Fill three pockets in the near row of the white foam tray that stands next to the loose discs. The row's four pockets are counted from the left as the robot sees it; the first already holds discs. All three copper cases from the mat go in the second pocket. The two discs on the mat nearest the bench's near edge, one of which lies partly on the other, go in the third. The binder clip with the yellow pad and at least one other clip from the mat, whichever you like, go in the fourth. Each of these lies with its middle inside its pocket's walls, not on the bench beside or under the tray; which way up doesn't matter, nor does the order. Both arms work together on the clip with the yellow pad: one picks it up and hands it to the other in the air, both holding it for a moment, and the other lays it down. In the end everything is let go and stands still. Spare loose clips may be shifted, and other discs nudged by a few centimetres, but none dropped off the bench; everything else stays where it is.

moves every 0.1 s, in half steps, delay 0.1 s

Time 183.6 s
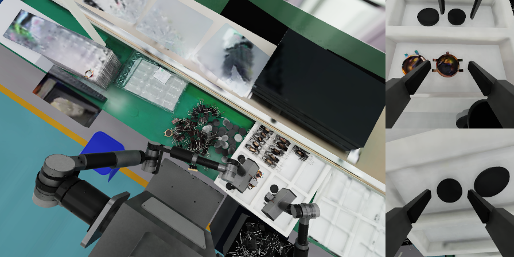C580 R598791207500600499573501568055e614752130 L576788228547581465440500420055e454743272

R484442513501506499500 L440432542504522496500
R469444522501512499500 L414448556510546496500
R444464535501524501500 L404470565513560496500
R426482544501534501500 L400490569517568495500e465484570
R416492546501532501500 L397498572517568495500e467486558
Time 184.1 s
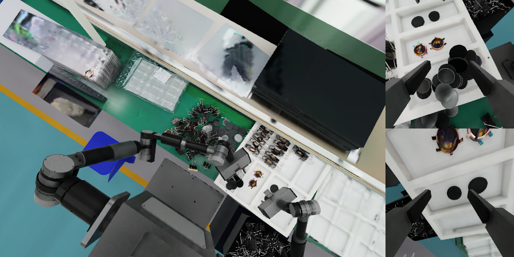C580 R589779212500600499583501556055e610754144 L555775241534583456414508449055e446742285

R413498548501532501500 L399496568514568495500
R412498547500532500500 L397498569516568496500
R409498547501530501500 L396500571517568497500
R410498548501532501500 L396498571517568497500e473492532
R412500547500534500500 L396498571516570496500e470502518
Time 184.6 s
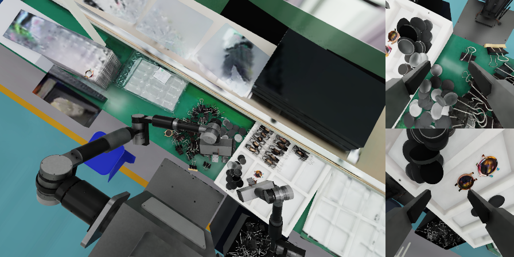C580 R566778225500600500597500526055e592760163 L525775259505589455402514516055e437736302

R412500547500532500500 L397498564514570495500
R413498546501532501500 L397500567516568496500
R412498544501532501500 L396500568516568496500e454504522
R412498544500532500500 L394500569516570496500e449518511
R410498546499532501500 L396500562516570496500
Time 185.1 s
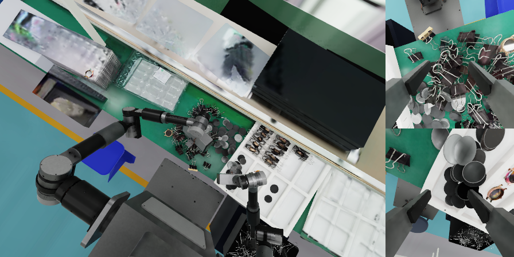C580 R544778237501600500600499493055e570761177 L497774278484595473437511577055e426735309

R412498547500532503500 L396500565517568495500
R416500543501532501500 L402502565516562496500e423510519
R420502539500530500500 L406504564514556497500e422518506
R439518529500522500500 L437532539504530499500
R460532519500514500500 L460554528
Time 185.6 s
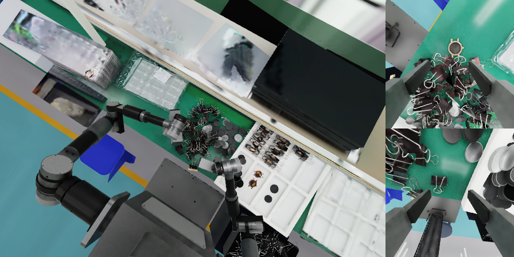C580 R522779249500600500593500463055e550759185 L471776294480598498491501600055e408737315

R480534508499506501500e506502497 L474556514
R493530501e523504497 L486554503e475536471
R503520500 L490538498e486536469
R503512500 L493524496
R500506500 L499508499
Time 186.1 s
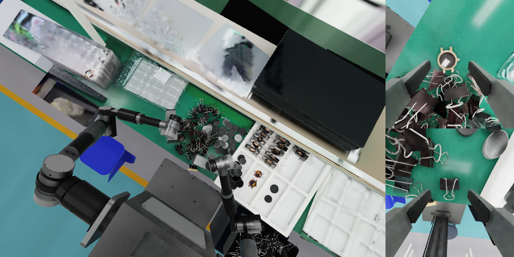C580 R518786251500600500591500459055e549759184 L466788297479598498492500600055e398742312

Re510498504
Re510498504
hold
hold
hold
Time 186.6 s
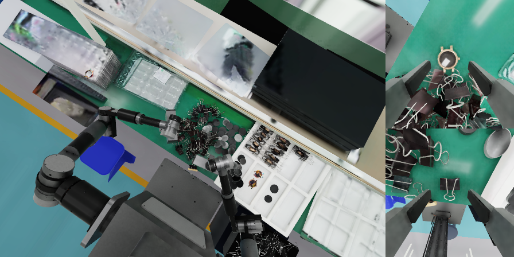C580 R518786251499600500591500459055e550759184 L466789297479598498492500600055e398742311

R500510500 L499508499
R501520501 L499518499500498500500
R504530501 L497526497500496500500
R503538500 L494530497500494500500
R501532499e521504493 L494526497e492520480
R501526499e524502499 L496520499e495518480
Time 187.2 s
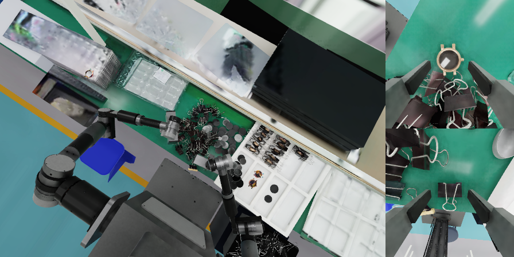C580 R518793251499600500591501459055e551761182 L466794297480598497489500599055e396744310

R504518501 L497516497
R503512500 L499512499
R500506500 L500506500
hold
hold
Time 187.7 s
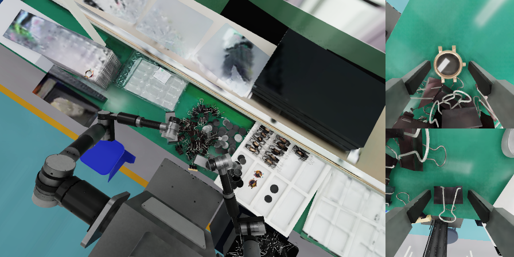C580 R519796252500600500591500459055e554761181 L465797296480598497489500599055e395746307

hold
R500500500500500500460 L500500500500500500460
R500500500500500500460 L500500500500500500460
R499500499500500500461 L500500500500500500460
R500500500500500500461 L500500500500500500460
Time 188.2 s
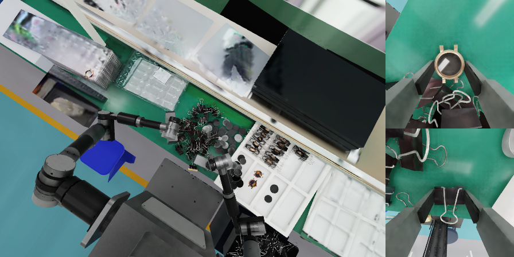C580 R519797252500600500591500459040e554761181 L465797297480598498488500599041e395746307

R500500500500500500461 L500500500500500500460
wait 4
R500490500 L487490498
R500478500 L477482497
R500454500 L477454497498494507490
R501432501 L479426498498490513490
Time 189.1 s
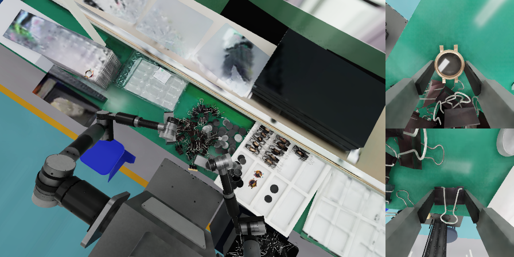C580 R519794251500600499591499459040e555761182 L461794296478597497488500599041e395746308

R518428493 L499420496498488516490
R533430482e535486524 L510424496497486517490
R560458467e557500498 L533444491497472511490
R585482456 L545466484497460508490e570516463
R593494446 L578478463494442506490e588522445
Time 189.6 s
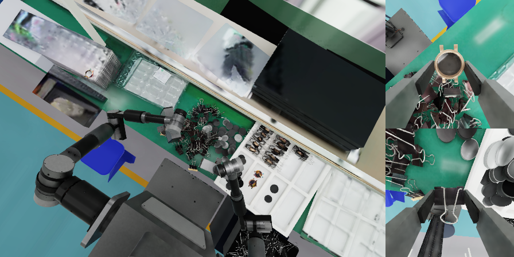C580 R528778246500600500591500460040e562758185 L463776294466593489468500595041e409744306

R595500443 L605486445493426507490
R598502443 L608492431490430504490
R598502443 L604496421489438500490
R595502443 L599500418492440500490
R595502443 L600500416492440500490e537510450
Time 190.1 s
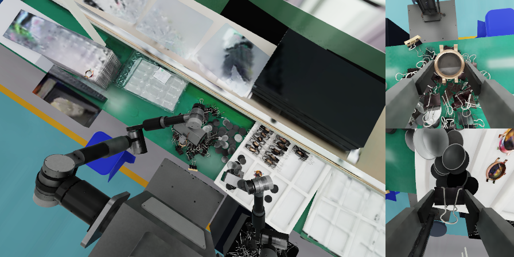C580 R553778230499600500591500460040e579762170 L489774278477590463418502557041e430749290

R597502442 L600500416490440498490e527508459
R597502442 L596500421492440500490
R595500443 L596502418492440500490
R595500440 L599502415490440498490e510514456
R598502440 L597500414490440498490e505512468
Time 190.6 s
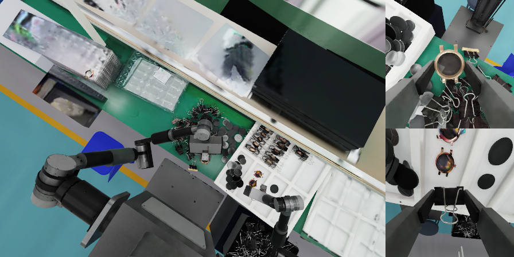C580 R579778215499600499591500460040e595761151 L518774256506587450400506498041e439753273

R598502440 L593502421493442501490
R595500440e536480420 L593504421492440500490
R597500439e532478418 L597500414490440498490e509510449
R591500442 L593504415490442501490e509504463
R591500445 L592504419492444500490
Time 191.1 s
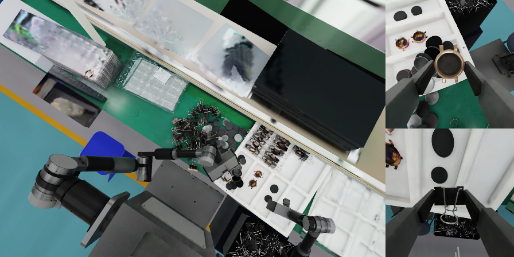C580 R604778200499600500592501460040e606756130 L545775234535582456419503441041e442755261

R567518457 L591520422494456500490
R548534467 L589536422497470500490e534476520
R523548480 L569548444500486500490
R506558492 L550554462
R499546496 L526548483
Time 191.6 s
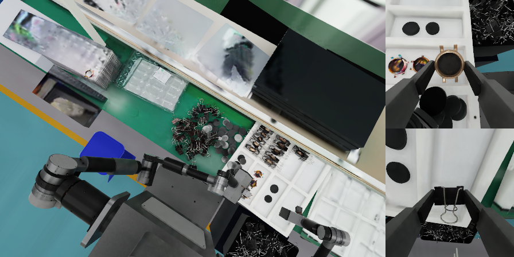C580 R618786192500600500591500459040e609751114 L568782215548580464441500419041e448752258

R497532497 L507542502
R500522497 L500530500
R499516499 L499520499
R499508499 L499510499
hold
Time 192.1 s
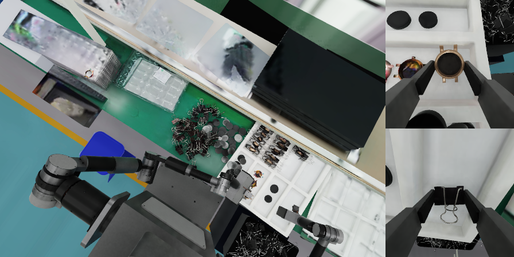C580 R618793191500600500591500459040e607752110 L570790214548580465441500419041e450750260

hold
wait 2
R500500500500500500514 L500500500500500500514
R500500500500500500511 L500500500500500500512
R500500500500500500505 L500500500500500500506
hold
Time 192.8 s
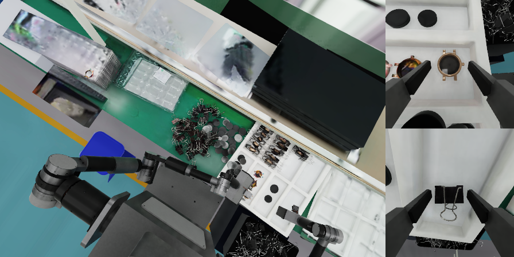C580 R617793191500600499591500459053e607752110 L570791214548581465441500419054e450750260

hold
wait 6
R500486500 L496488504
R500474500 L490478507
R494448508 L477452517e487512487
R487424513 L466430525e485514490
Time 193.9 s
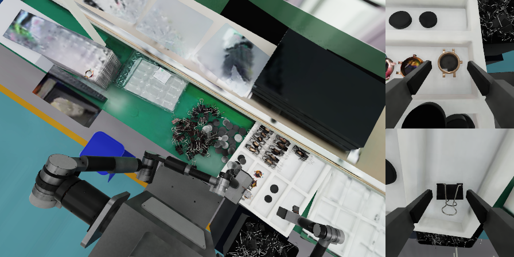C580 R617789191499600498591500459051e608752112 L568787215547581465440500420053e449751262

R466430536513476502500 L442434535501516501500
R443444556525450506500 L415450550508534503500
R424460563527442507500 L405474560511542503500
R413470571528440509500 L397494558513550504500
R407472574528440509500 L397500561513550504500e468496556
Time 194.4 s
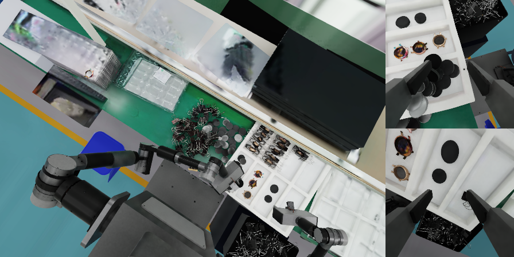C580 R603774203492599514599509495051e610753122 L547775226534584459420503440053e443751272

R407472574528440509500 L396500562513550504500e470498546
R407472574528438509500 L396500560514552506500
R407474571528438509500 L396500560514552506500
R409474572528440509500 L396500560513550504500e468496539
R407472574528440509500e474516570 L396500560513550504500e467502526
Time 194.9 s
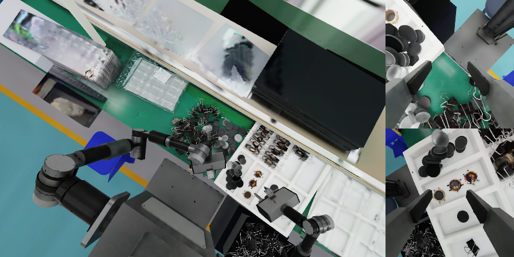C580 R577766223470591530583510556051e607756134 L517775242508591459401503487053e434749287

R410478568527444507500e469514569 L417516544511540503500
R414484564525448509500 L439534535508532503500
R437502544511472506500 L464544521506516503500e473524481
R457520528 L489548508e479538456
R473516515 L496534493
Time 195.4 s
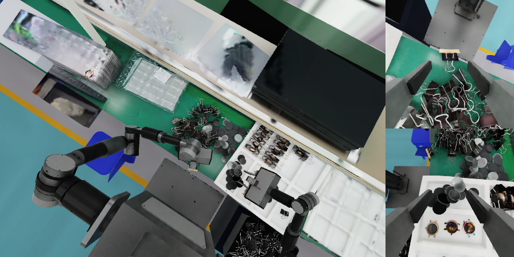C580 R556764239452582530553500585051e601759149 L500783252495594467401500517053e426751291

R486510508 L499518499
R493504504 L500508500e500512480
Le500510480
hold
hold
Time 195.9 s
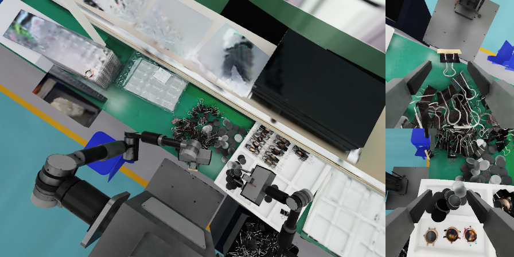C580 R553765241452582530553500585051e599760151 L499786252494594467401500516053e424755285

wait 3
L499510499500500500506
L496520496500500500506
L497530494e489520469
L496538493499498501500e488524459
L496534490
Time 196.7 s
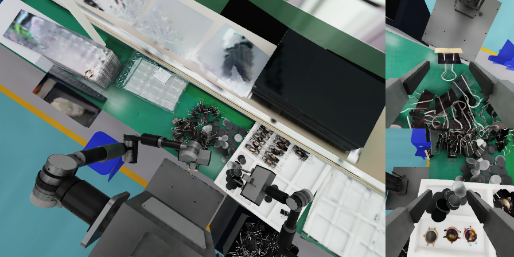C580 R553765241452582530553501585051e599760151 L499791251495594467401500516058e423757282

L499524496
L499516499
L499512499e499512470
L500506500e500512472
L501502496
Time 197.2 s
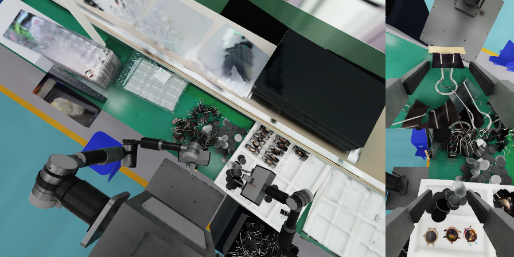C580 R553765241452582530553501585051e599760151 L499797251494594467401500515058e421760277

hold
hold
L500500500500500500460
L500500500500500500460
L500500500500500500461
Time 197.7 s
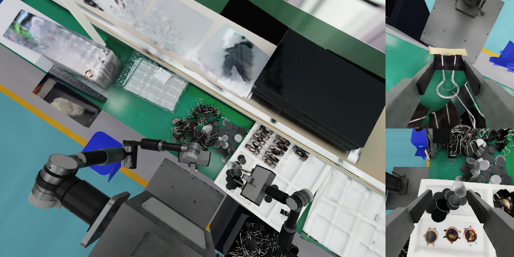C580 R553765241452582530553501585051e599760151 L499797250495594466401500515039e421760276

L500500500500500500461
L499500499500500500461
hold
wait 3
R500500500500500500519 L500486500
R500500500500500500519 L500472500
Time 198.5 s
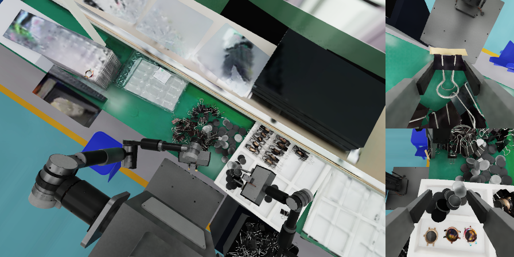C580 R553765241452582530553501585058e599760151 L499796250494594466401500515039e422760276

L503442500
L504414501
L517424500
L527444499500496497490
L538462499492472494490
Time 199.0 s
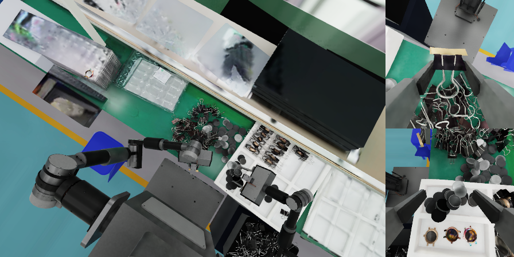C580 R553765241452582530553501585070e599760151 L501780250495594466401500515039e429757276

L548472498485450493490
L571484495480434491490
L595492497478422488490e485516470
L599494496475418488490e478518474
L598496500476420490490
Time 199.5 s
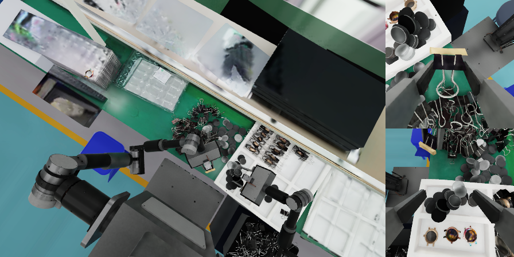C580 R553765241452582530553501585070e599760151 L521774249527586457410506456039e430760267

L586498494477428491490
L577496490480436491490e482516459
L557500484487464496490e491502508
L541504482497492500490
L528500486
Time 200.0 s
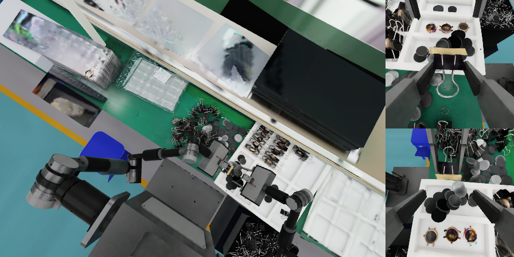C580 R553765241452582530553501585070e599760151 L542773248554577465446500416039e427763258

L517500489e502492534
L507500496e494494537
hold
hold
hold
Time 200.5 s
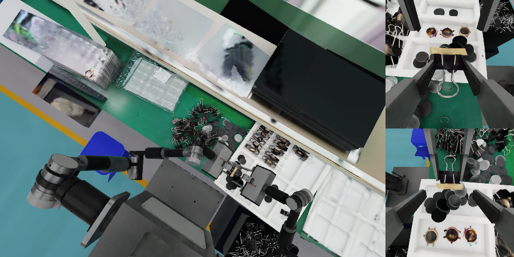C580 R553765241452582530553501585070e599760151 L546772245554576465446500416039e429761262

R494510506
R489520508
R484524510
R483526511
R484520507
R490514504
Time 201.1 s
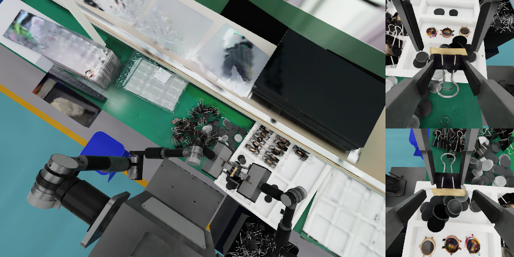C580 R550770243452582530553501585070e597761150 L546772245554576465446500416039e429761262

R496506501
hold
hold
hold
R500500500500500500460
R500500500500500500460
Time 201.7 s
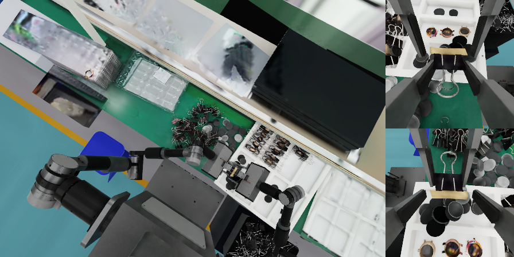C580 R549772244452582530553501585061e596762150 L546772245555576465446500416039e429761262

R500500500500500500460
R500500500500500500460
R500500500500500500460
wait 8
L500500500501500499518
L500500500500500500517
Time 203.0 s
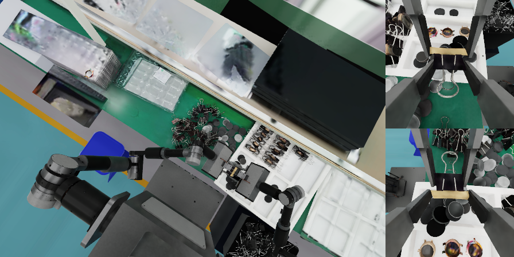C580 R549772244452582530553501585052e596762150 L546773246555576465446500416043e429761262

L500502500500500500510
hold
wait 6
R511502494 L494496503
R524502488501502501490 L491492506
R554504472 L481482513
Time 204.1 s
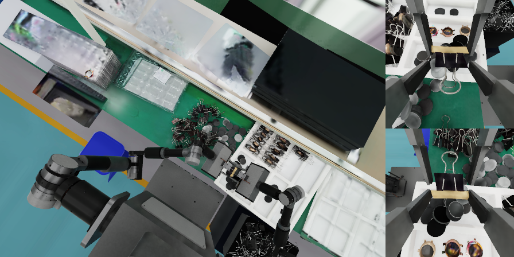C580 R550772243451582530553501585052e597761148 L545772246555576466446501416057e428762263

R581506460501502501490 L471474519e481496544
R598508452503504503490 L459476529e467496555
R610510446 L447484543
R614510442500504503490 L454490536
R615510443501504504490e522478425 L464498532
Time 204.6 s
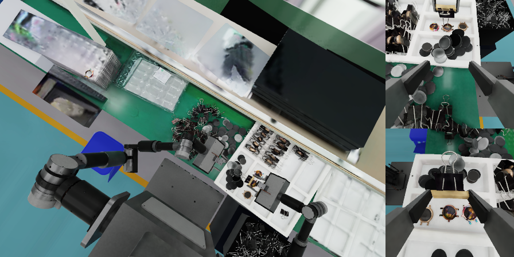C580 R573773231449580532554500584052e605757131 L535767253555576465446500416057e422762271

R614510442501504504490e516478434 L473500524
R612508443503504503490 L479500518
R612510443503504503490 L487500510e483498517
R612510443501504504490 L493500507e488498517
R612508443500504503490 L496500504
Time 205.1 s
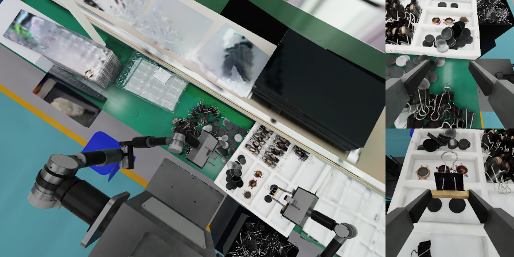C580 R604776216447577536556500583052e611750114 L528767258554576466446500416057e416762275

R611508445500504503490
R600510450501504504490
R588512456e511486492
R554538472501502501490e497502500
R524560490
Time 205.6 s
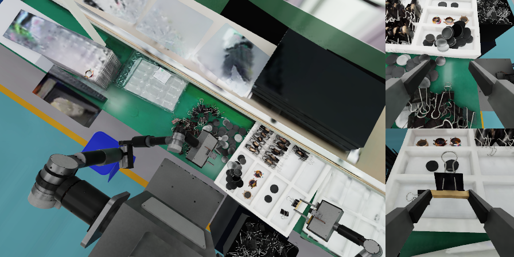C580 R630779203446575538558500581052e616744108 L528767258554576466446500416057e416762276

R507554496
R499540499
R499528499
R500518500
R500508500
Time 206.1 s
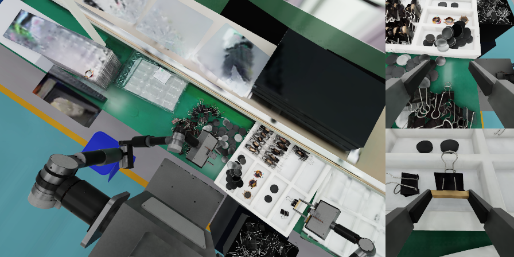C580 R632790202446574539558500581052e614746108 L528767258554576466446500416057e416762276

hold
hold
hold
R500500500500500500514
R500500500500500500512
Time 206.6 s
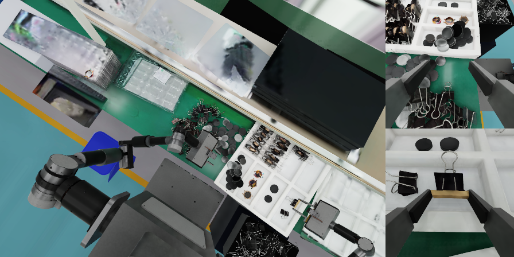C580 R632791202446574539559500581055e614746108 L528767258554576466446500416057e416762276

R500500500500500500505
hold
hold
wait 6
R500488500
R501476499
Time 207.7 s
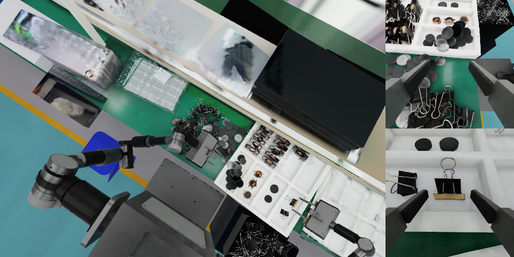C580 R632791202446574539559500581064e614746108 L528767258554576466446500416057e416762276

R507456496
R510438493
R510444496
R509456497
R506470497
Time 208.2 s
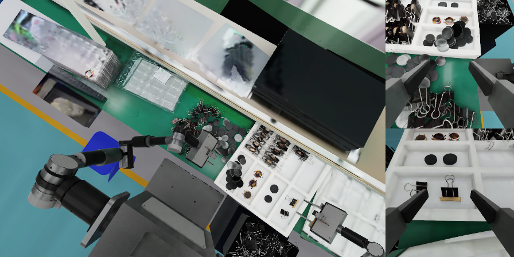C580 R633779201445574539558501581064e617743108 L528767258554576466446500416057e416762276

R504482499
R503492500
hold
hold
hold
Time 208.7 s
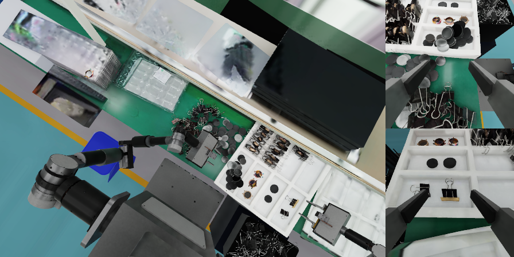C580 R634776201445574539558501581064e618742108 L528767258554576466446500416057e416762276

hold
hold
hold
hold
hold
